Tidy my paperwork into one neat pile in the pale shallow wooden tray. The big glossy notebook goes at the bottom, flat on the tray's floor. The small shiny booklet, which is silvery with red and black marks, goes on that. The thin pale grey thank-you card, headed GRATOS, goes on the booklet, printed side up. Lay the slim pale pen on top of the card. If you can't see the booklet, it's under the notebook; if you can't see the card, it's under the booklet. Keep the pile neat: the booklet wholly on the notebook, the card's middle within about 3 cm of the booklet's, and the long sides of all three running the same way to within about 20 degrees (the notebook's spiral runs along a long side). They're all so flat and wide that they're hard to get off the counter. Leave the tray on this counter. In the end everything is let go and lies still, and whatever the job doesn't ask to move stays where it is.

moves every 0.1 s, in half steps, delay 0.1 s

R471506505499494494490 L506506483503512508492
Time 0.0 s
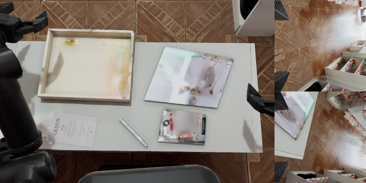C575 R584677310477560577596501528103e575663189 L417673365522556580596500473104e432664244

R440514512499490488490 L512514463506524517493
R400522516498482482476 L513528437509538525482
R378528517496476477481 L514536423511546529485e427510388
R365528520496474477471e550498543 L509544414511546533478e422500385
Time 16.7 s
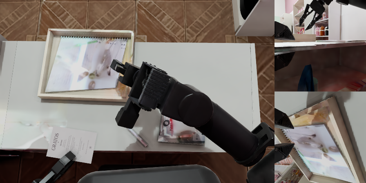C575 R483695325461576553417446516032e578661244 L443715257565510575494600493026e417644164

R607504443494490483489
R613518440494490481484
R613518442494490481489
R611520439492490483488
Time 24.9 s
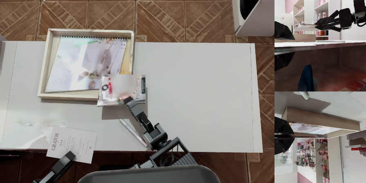C575 R485696300443517580497402519007e588661198 L443715257565510575494600493026e417644164

R402484592477504508494
R402484594475506507494
R403486594475506507494
R421482578483506508494
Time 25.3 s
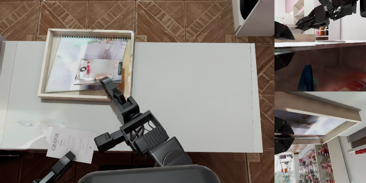C575 R466697316444532577501408539007e568669210 L443715257565510575494600493026e417644164

R443482562487506507494
R472490535494502503494e481496550
R492486519e506498535
R503490508
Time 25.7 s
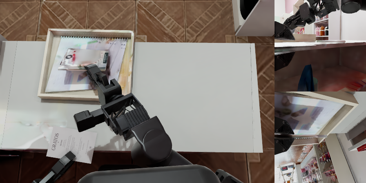C575 R456696325445538574505413548007e556670221 L443715257565510575494600493026e417644164

R500492504
R502492504
R500494502
R500496502
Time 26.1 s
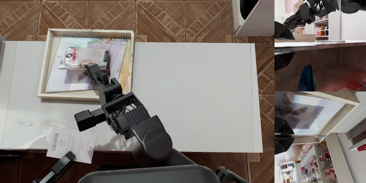C575 R456696326445537575505412547007e557670222 L443715257565510575494600493026e417644164

hold
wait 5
R495518506
R489536511
R489540511
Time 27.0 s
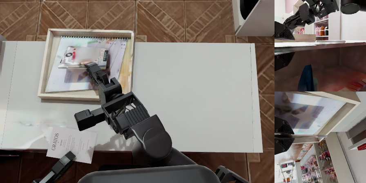C575 R455698327445536575505412546007e557669224 L443715257565510575494600493026e417644164

R491528509e504494535
R495510510498500500514e512494539
R497496510496498498512 Le486494501
R499510494484498496517 Le484492502
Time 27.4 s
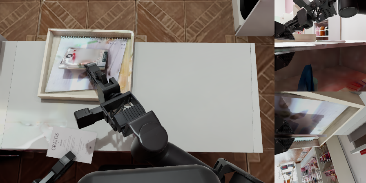C575 R454702328445537575505412548011e557669228 L443715257565509576494600493026e417644164

R498530478474498495511 L501504494
R496526477468498497508e505494531 L500502498
R496516483464498496500e503490545
R498500486470498495500
